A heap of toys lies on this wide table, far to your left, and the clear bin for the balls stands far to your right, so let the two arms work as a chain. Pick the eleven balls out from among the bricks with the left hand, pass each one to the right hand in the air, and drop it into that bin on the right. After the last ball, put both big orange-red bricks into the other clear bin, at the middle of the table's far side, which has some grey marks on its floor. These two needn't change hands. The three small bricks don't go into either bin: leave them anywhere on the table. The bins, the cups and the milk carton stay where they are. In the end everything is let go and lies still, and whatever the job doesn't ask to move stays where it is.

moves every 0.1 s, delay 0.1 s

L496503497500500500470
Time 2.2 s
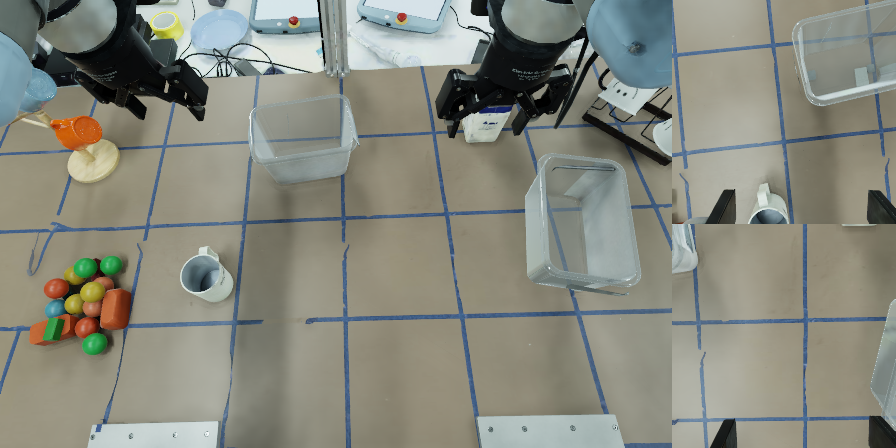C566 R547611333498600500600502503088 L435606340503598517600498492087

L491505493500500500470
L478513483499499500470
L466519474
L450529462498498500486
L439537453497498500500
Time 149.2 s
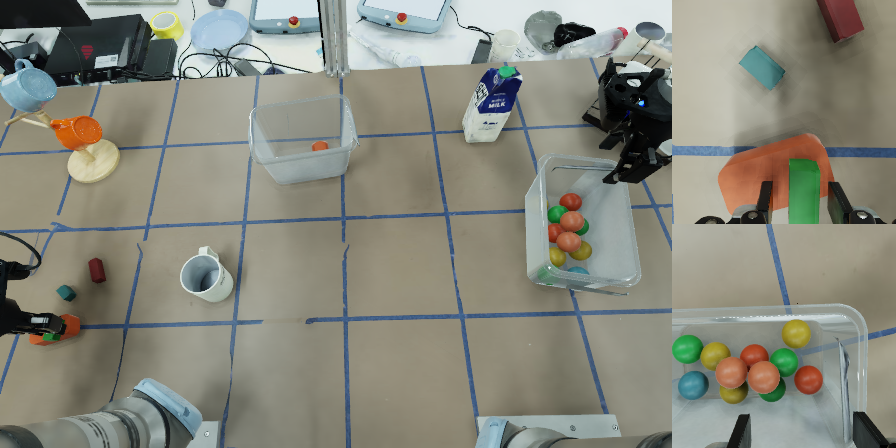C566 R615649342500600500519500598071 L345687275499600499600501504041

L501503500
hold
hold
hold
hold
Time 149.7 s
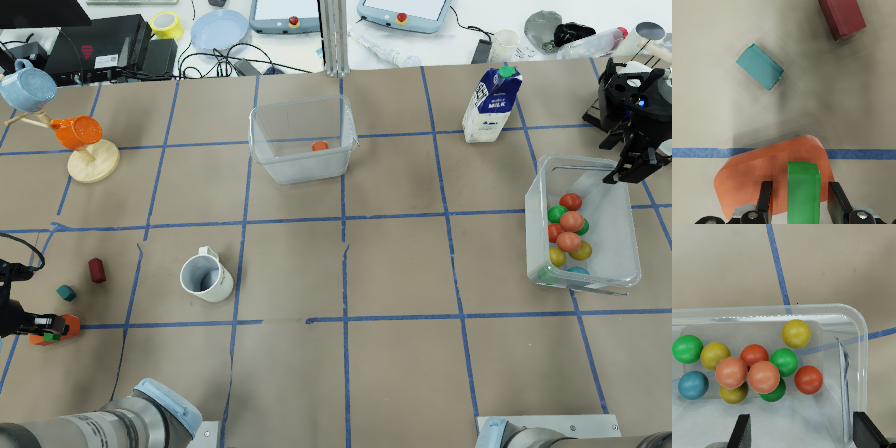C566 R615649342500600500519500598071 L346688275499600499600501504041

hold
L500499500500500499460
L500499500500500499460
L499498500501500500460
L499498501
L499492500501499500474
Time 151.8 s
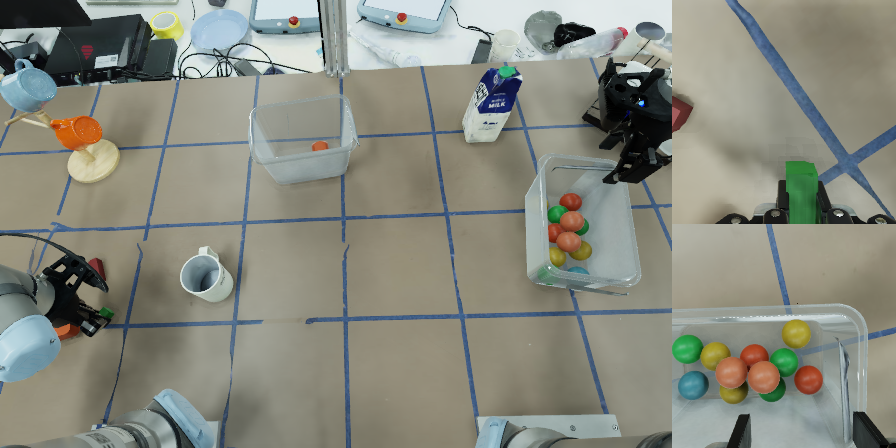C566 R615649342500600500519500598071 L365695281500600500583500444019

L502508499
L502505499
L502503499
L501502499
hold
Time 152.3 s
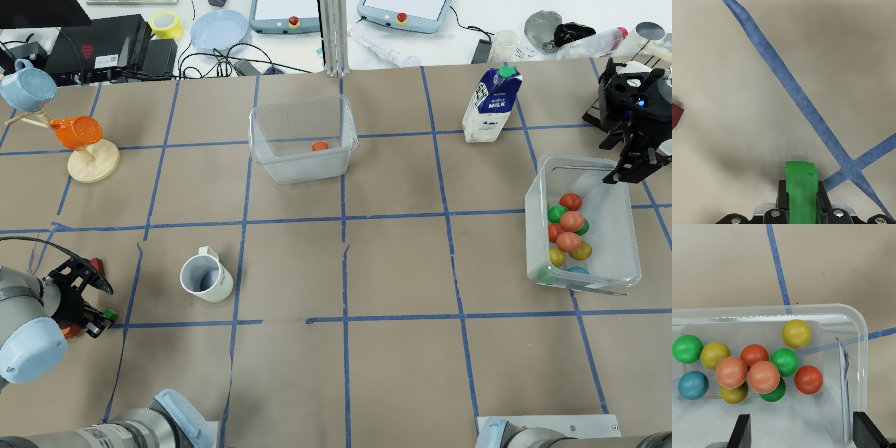C566 R615649342500600500519500598071 L365697281500600500583500444019

hold
hold
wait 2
L500499500500500500540
L500499500500500500540
L500492500500500500540
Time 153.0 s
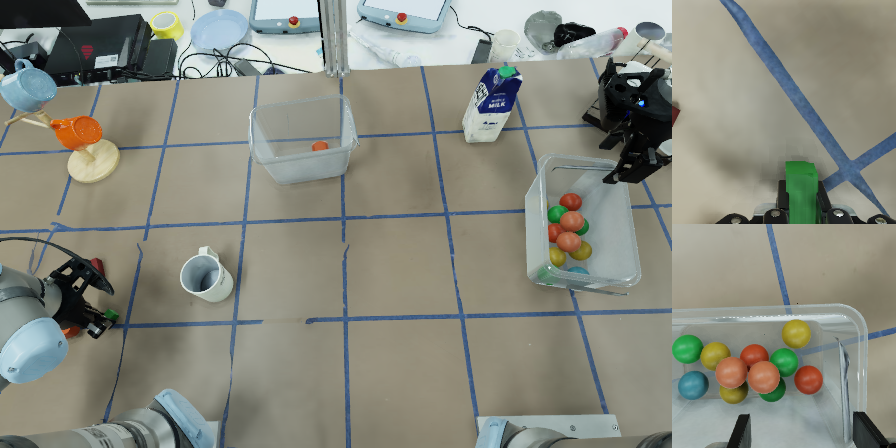C566 R615649342500600500519500598071 L366697281500600500583500444019

L500486501500500500540
L499467501500503500540
L498450501500506500525
L488437499500517500512
L478430496500527501512
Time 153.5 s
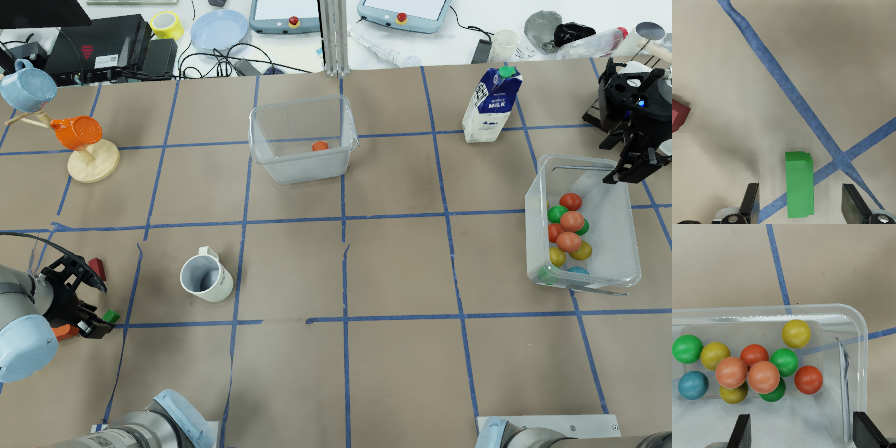C566 R615649342500600500519500598071 L365689281500600500581500441069

L459438491500537501500
L443447488500545500500
L437462486500542500500
L435474486500538500500
L446484488500528500500
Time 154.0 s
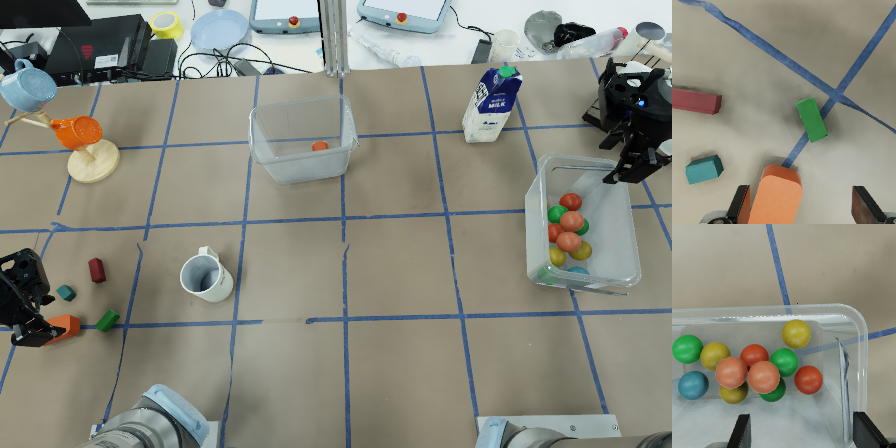C566 R615649342500600500519500598071 L351673279500600500552500414071

L458491491500520500500
L472495494500512500500
L483498496500506500500
L490499498500503500500
L495500499
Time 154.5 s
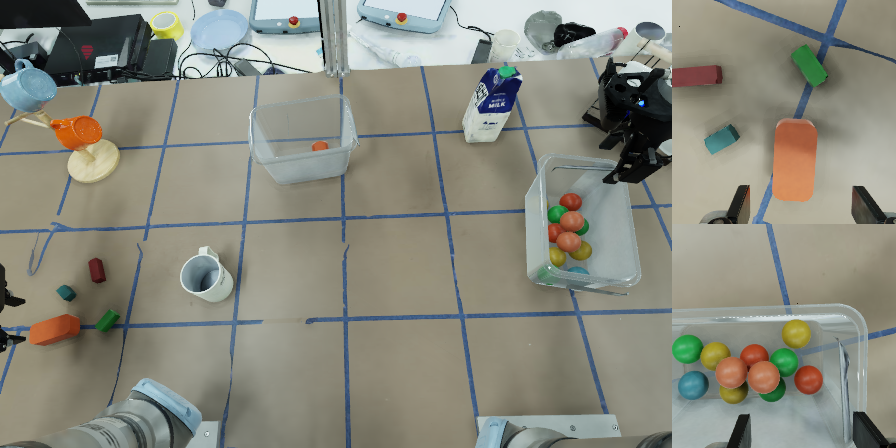C566 R615649342500600500519500598071 L341671276500600500537500407071

L497500499
hold
hold
hold
hold
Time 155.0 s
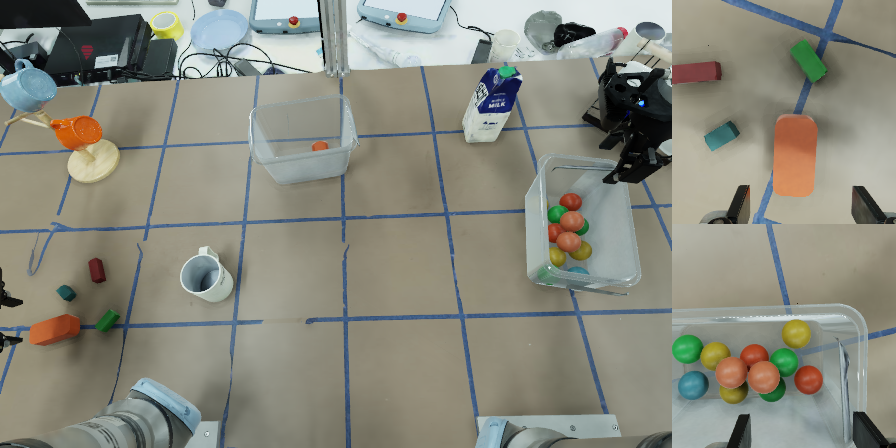C566 R615649342500600500519500598071 L341671276500600500536500407071

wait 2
L500507501
L500513501
L500529500500502500500
L501543499500504500500
L501548499500504500500
L501548499500504500500
L501543499
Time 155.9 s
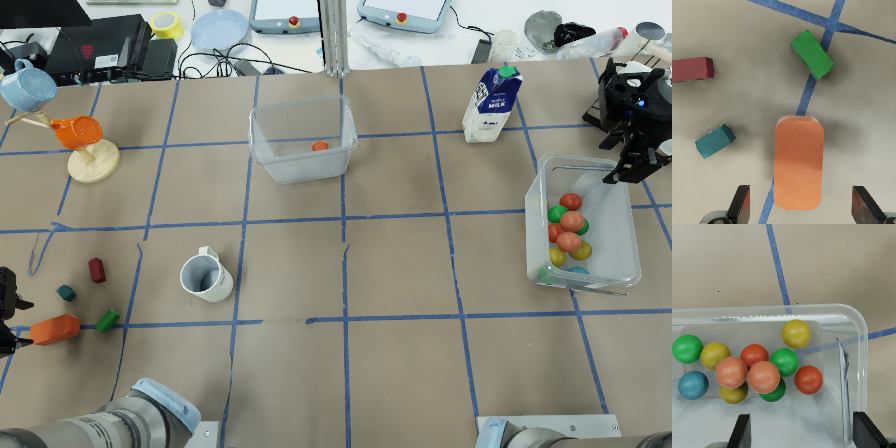C566 R615649342500600500519500598071 L340681276499600500534500406071

L501538499
L501535499
L501533499
L501529499
L501525499
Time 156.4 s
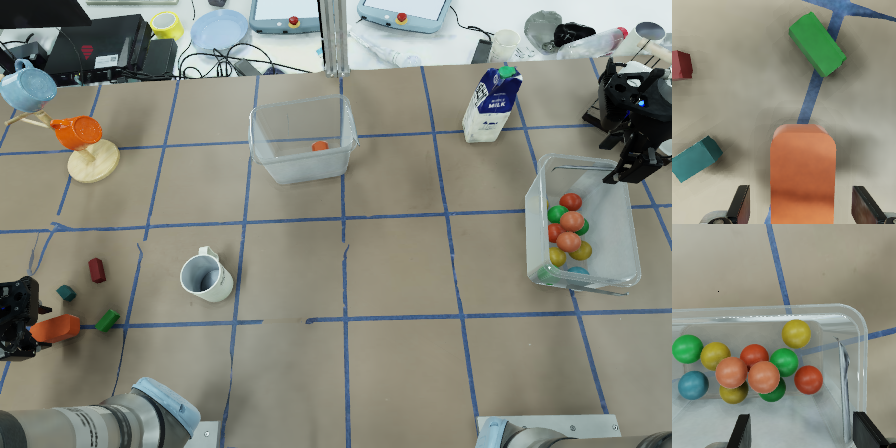C566 R615649342500600500519500598071 L340692276499600500532500405071

L502518499
L502512499
L502507499
L502504499
L501502499
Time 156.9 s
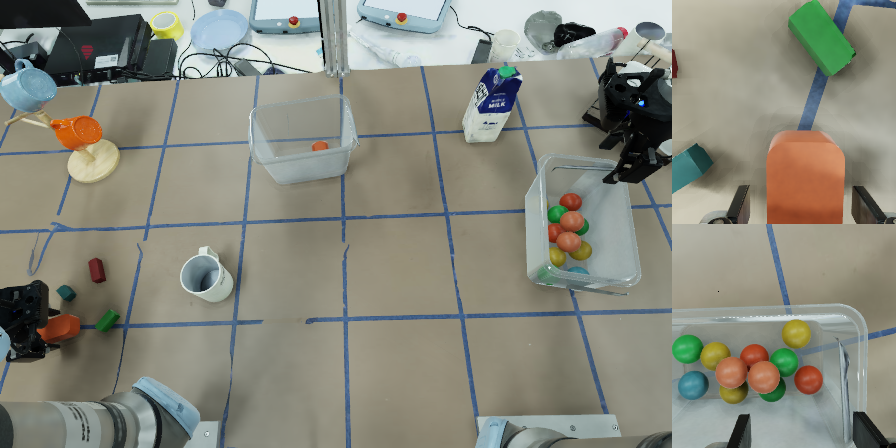C566 R615649342500600500519500598071 L340696276499600500532500405071

hold
hold
hold
L500500500500500500460
L500499500500500500460
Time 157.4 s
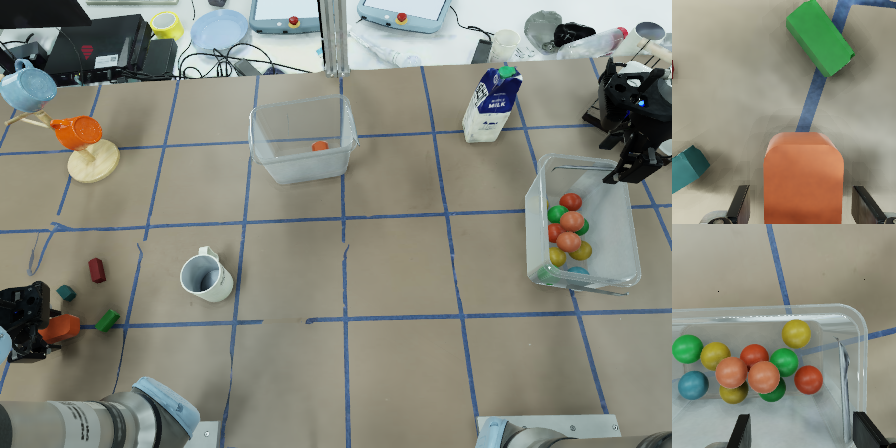C566 R615649342500600500519500598071 L340696276499600500532500405071

L500499500500500500460
hold
L500499500500500500460
L500499501500500500460
L500493501500500500460
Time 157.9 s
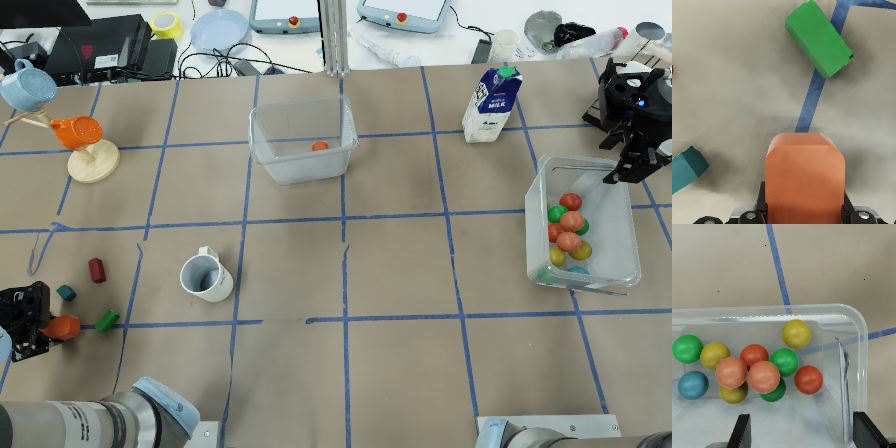C566 R615649342500600500519500598071 L340696275500600500532500405043

L500486501500500500460
L499466501
L500448501
L504425504500497500490
L509409508501494501490
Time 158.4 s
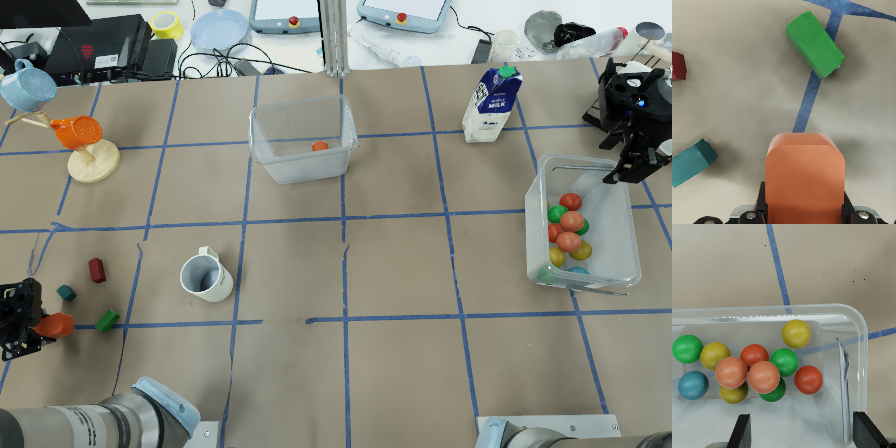C566 R615649342500600500519500598071 L340687276500600500533500405043

L523403519501489501490
L536402529501485501490
L552413543501481502490
L565425553501478502490
L576443562501475502490
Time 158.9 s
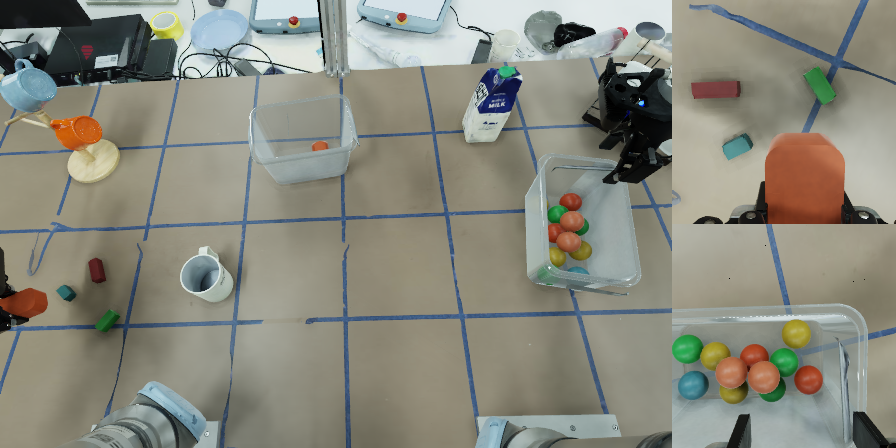C566 R615649342500600500519500598071 L349660284499600501546501411043

L582457567501472502490
L587471571502470503490
L590482574502469503490
L591490575502468503490
L592495576502467503490
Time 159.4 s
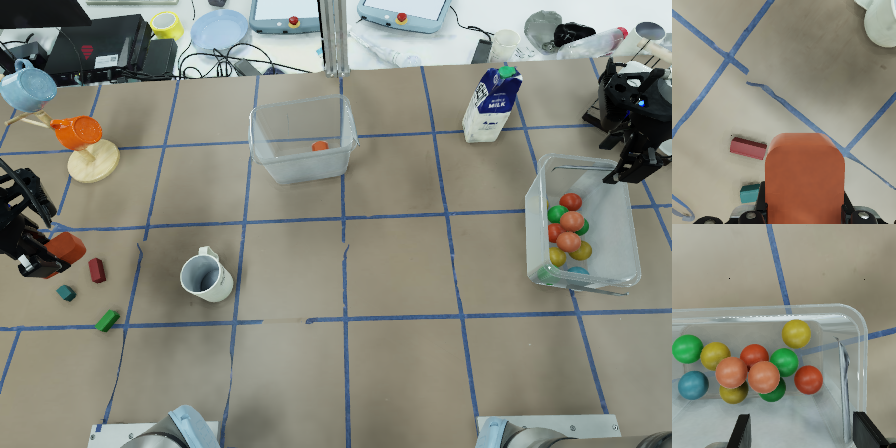C566 R615649342500600500519500598071 L374649305496600501570504429043

L592498577502466503490
L593500577502466503490
L593501577502466503490
L593501577502466503490
L593501577502466503490
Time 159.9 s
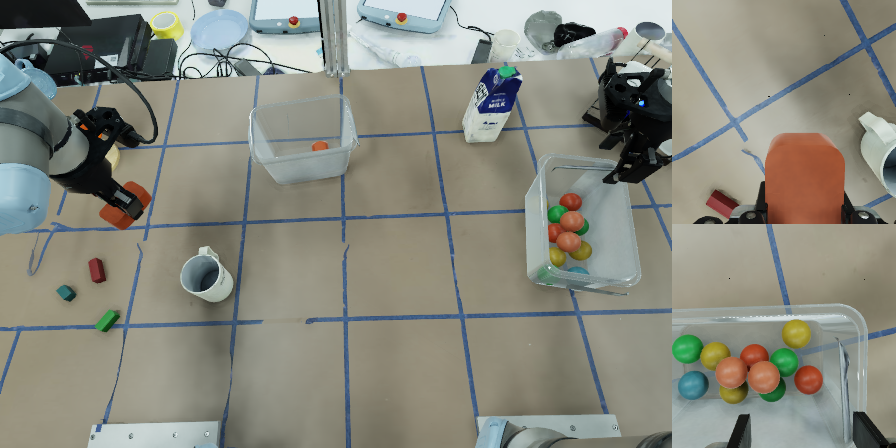C566 R615649342500600500519500598071 L401648329492600501590507458043

L593502576501467503490
L594502576501468503490
L594502576501470502490
L594502576501472502490
L594502576502473502490
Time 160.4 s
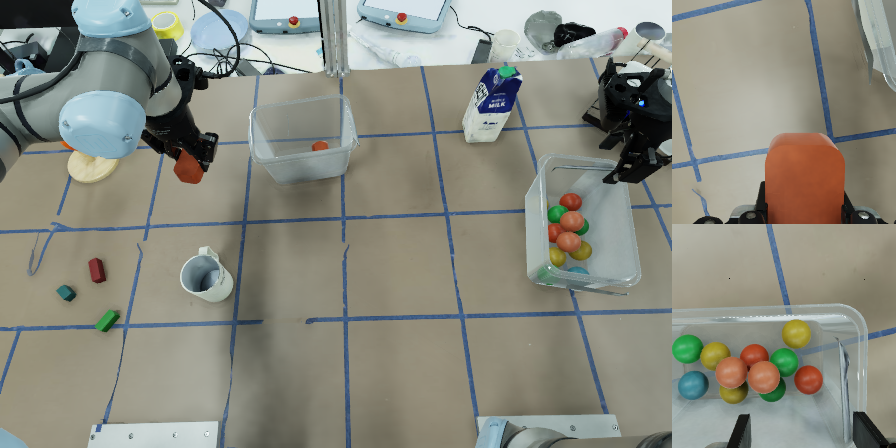C566 R615649342500600500519500598071 L429648352490599499599510490043

L590503573501477502490
L586503570501479502490
L575503561501484502490
L566503553501488502490
L550503540500493501490
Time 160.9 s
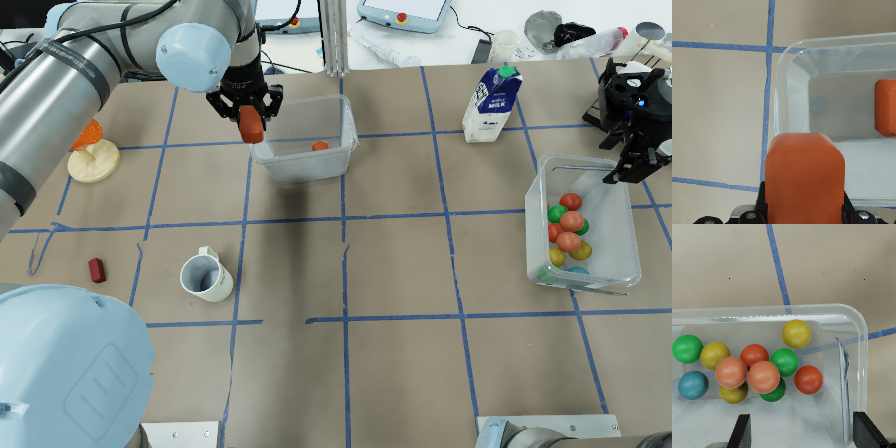C566 R615649342500600500519500598071 L454648373488599498598512513043

L538503530500496501490
L524503519
L515502511
L508502506
L504502503
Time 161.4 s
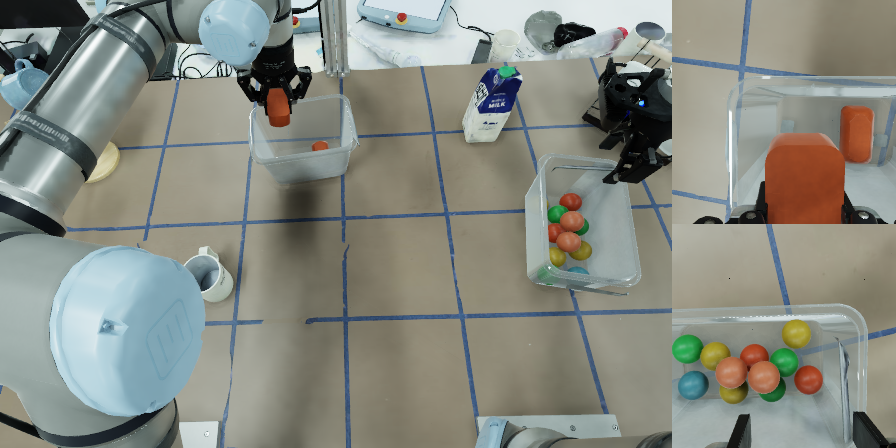C566 R615649342500600500519500598071 L462648381488599497598513516043

L502502501
L502502501
L501502500
hold
hold
hold
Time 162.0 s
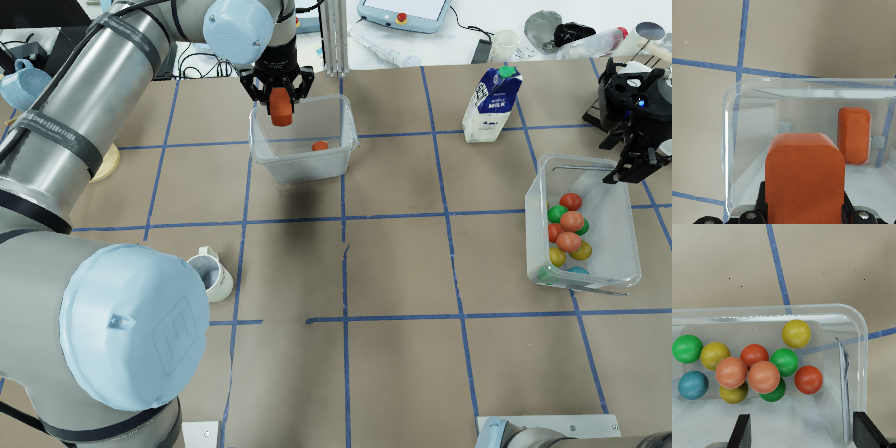C566 R615649342500600500519500598071 L463649381487599497598513516043

hold
L500507500
L500513500
L500531500
L501547501
L501563500
L501574500
L500580500
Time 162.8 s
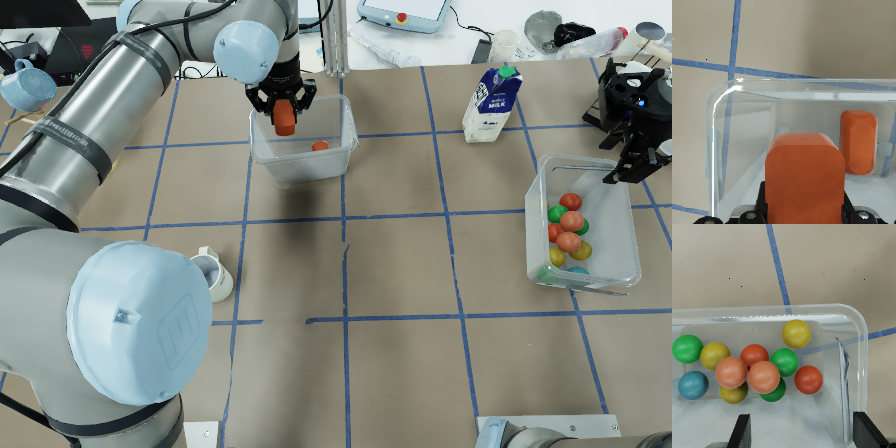C566 R615649342500600500519500598071 L463661381487599498598513516043

L500582499
L500575499
L500567499
L500555499
L500546499
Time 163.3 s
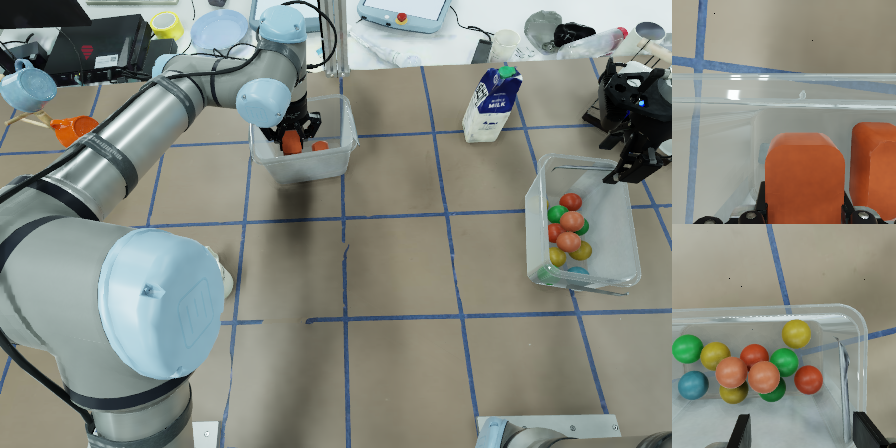C566 R615649342500600500519500598071 L463684381487599498598513516043

L500536499
L500529500
L500519500
L500512500
L500507500
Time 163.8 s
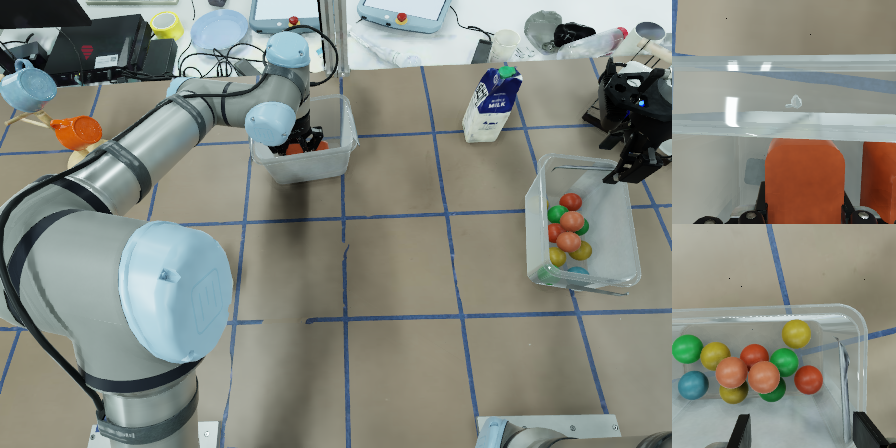C566 R615649342500600500519500598071 L463693381487599498598513516043

L500503500
hold
hold
hold
L500499500500501500520
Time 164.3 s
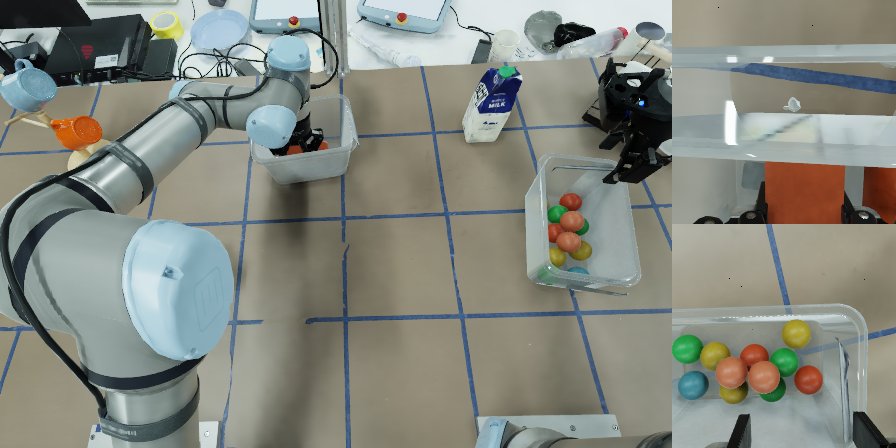C566 R615649342500600500519500598071 L463694381487599497598513516043

L500499500500501500520
L500499500500501500520
L500499500500500500520
L500492500500500500515
L500486500
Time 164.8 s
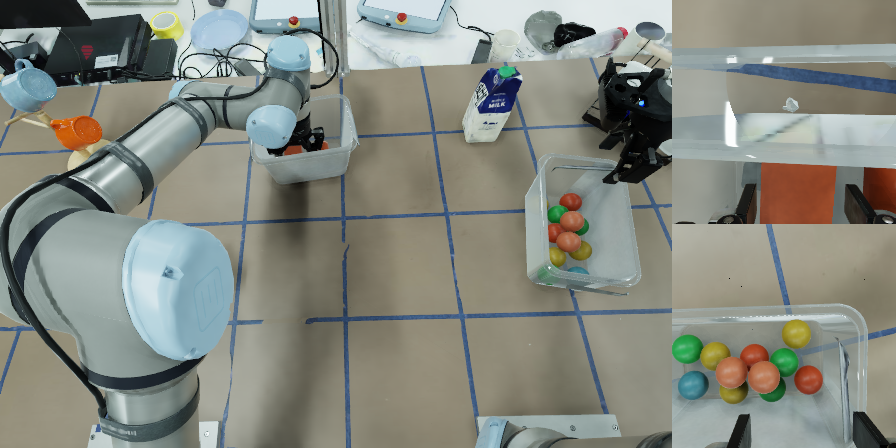C566 R615649342500600500519500598071 L463694381487599497598513515062

L500465500
L500446501
L500423501
L500406501
L500398501
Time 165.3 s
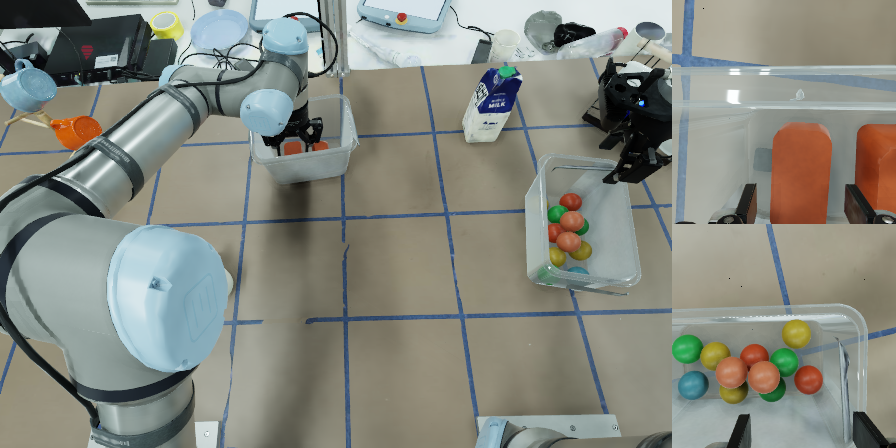C566 R615649342500600500519500598071 L463680381487599497598513515062

L500395501
L500405500
L500416500
L500436500
L500452500
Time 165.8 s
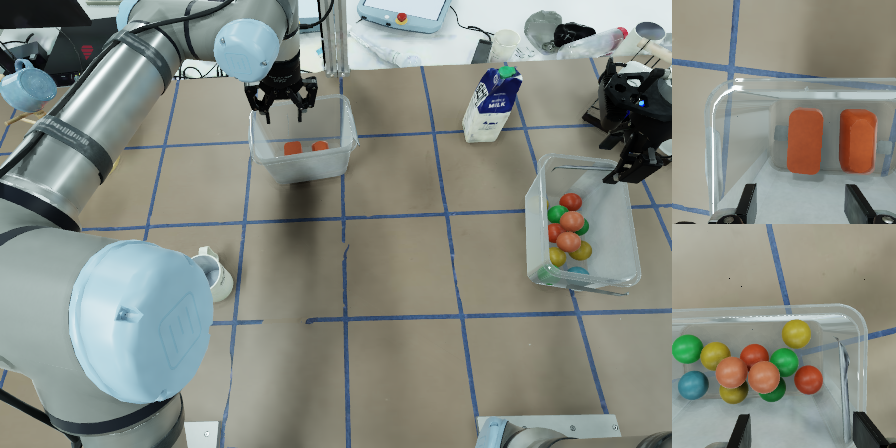C566 R615649342500600500519500598071 L463652381487599497598513515062

L500469500
L500480500
L500488500
L500493500
L500496501
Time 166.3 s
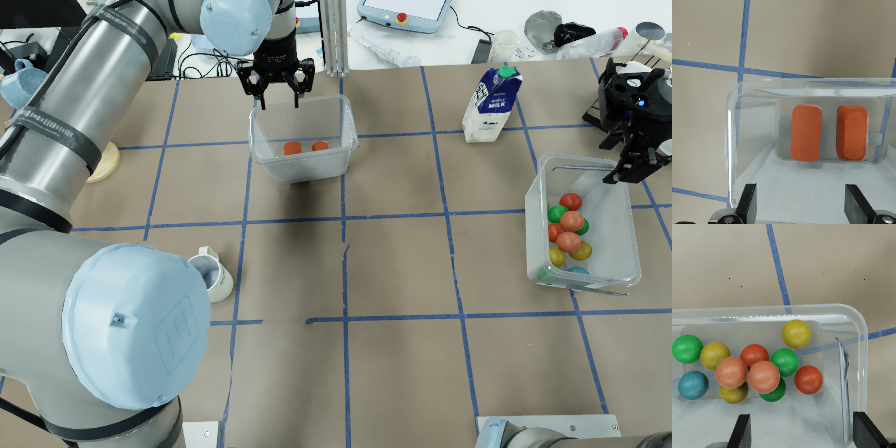C566 R615649342500600500519500598071 L463645381487599497598513515062

L500497501
L500498501
hold
hold
hold
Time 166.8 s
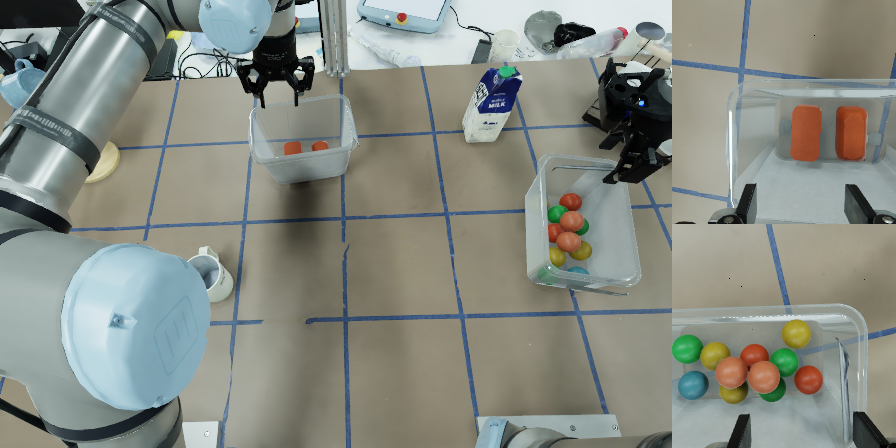C566 R615649342500600500519500598071 L463645381487599497598513515062

hold
hold
hold
hold
hold
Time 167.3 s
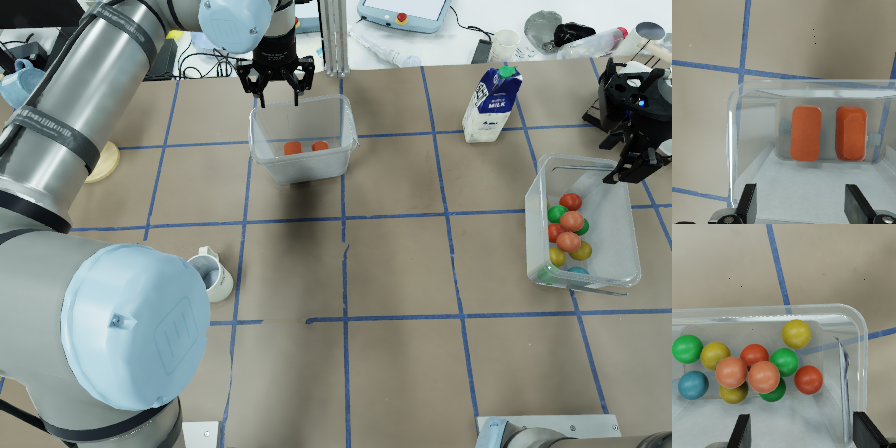C566 R615649342500600500519500598071 L463644381487599498598513515062

hold
hold
hold
hold
hold
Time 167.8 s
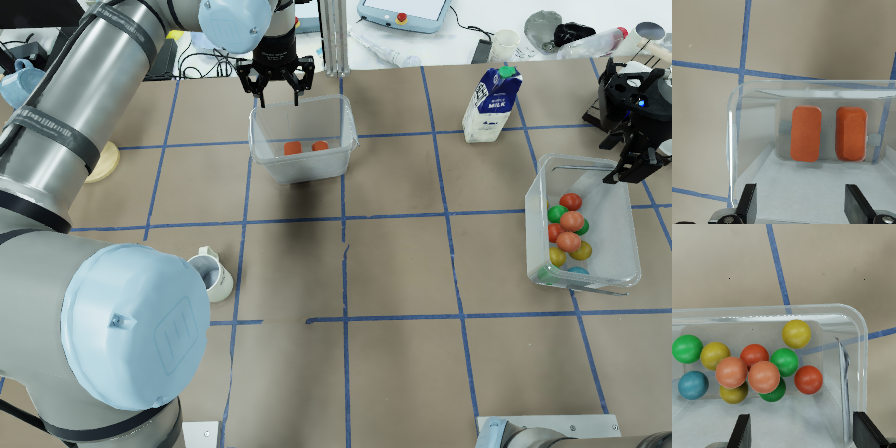C566 R615649342500600500519500598071 L463644381487599498598513515062

done
